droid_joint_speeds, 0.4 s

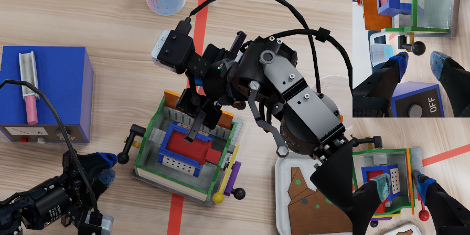R joints 55 24 -66 72 53 28 -59, 355 1 164, 17 43 -89, 95 -32 3, 31. L joints 5 -39 38 76 51 12 -19, 256 107 71, 66 -61 -44, -47 11 -87, 28. Camera 57 -20 913, 33 4 -94, 13 -99 0

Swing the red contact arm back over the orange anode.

[-0.44, 0.74, 0.18, 0.59, -0.05, -0.11, 0.52, 0.65, 0.00, 0.00, 0.00, 0.00, 0.00, 0.00, 0.00, 0.69]
